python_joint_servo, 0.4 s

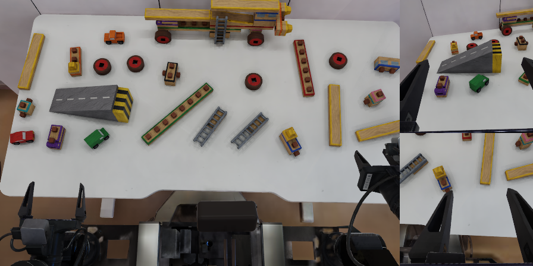R joints 0 50 -41 30 2 -2, 184 -324 266, 78 2 -63, 4 -100 1, 57. L joints 1 0 -1 1 0 5, 119 330 226, 100 -1 -2, -1 -99 -10, 97. Camera -1 33 954, 32 0 -95, 0 -100 0
right.servo_j([0.004, 0.878, -0.722, 0.523, 0.038, -0.028])
right.gripper.move(0.057)
left.servo_j([0.009, -0.007, -0.018, 0.011, -0.005, 0.086])
left.gripper.move(0.097)

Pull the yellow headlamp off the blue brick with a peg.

right.servo_j([0.094, 1.261, -1.022, 0.750, 0.020, -0.030])
right.gripper.move(0.056)
